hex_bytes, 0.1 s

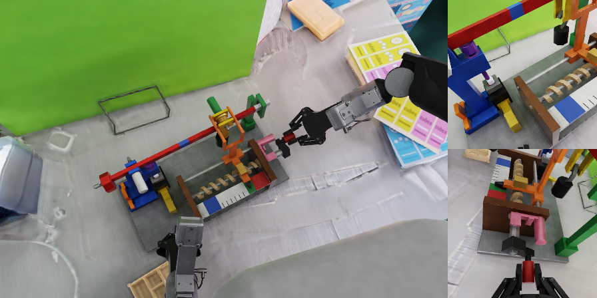R 154 869 339, -80 55 -25, -45 -27 85, 16. L -98 877 129, -13 65 75, 98 20 0, 0. Camera 928, 0 94 34, 100 0 0

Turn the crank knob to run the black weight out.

7F97ED809800800800CDA800800800800800800FFF
